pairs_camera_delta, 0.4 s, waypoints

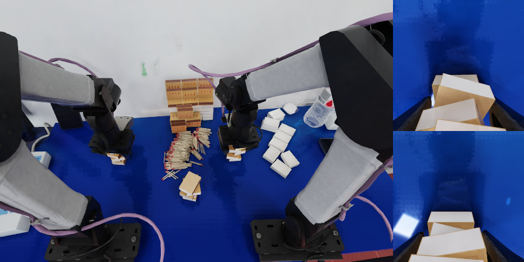R 117 60 620, 1 63 78, 99 -9 7, 52. L -231 71 608, -1 62 79, 100 8 -5, 52. Camera 546, 1 -61 -79

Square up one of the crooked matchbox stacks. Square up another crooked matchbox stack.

R: position x=+0 y=+0 z=+0 rotation rx=+0.0 ry=-0.1 rz=+0.0 grip=-14 | L: position x=+0 y=+0 z=+0 rotation rx=+0.0 ry=-0.1 rz=+0.1 grip=-15
